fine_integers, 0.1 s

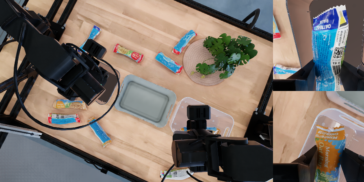R -116 -173 120, 8 13 -99, 90 42 13, 25. L -70 214 113, 16 3 -99, -98 16 -15, 28. Camera -120 17 697, 9 4 -99, 41 -91 0
-11571,-17273,11964,-16713,-26473,-2359,2520,-6990,21430,11322,-19442,22841,-1188,2752

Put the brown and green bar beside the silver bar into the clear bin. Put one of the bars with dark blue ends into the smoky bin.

-9184,-18961,11271,-19226,-25008,-2658,0,-8602,21124,8792,-20447,21730,-1313,0
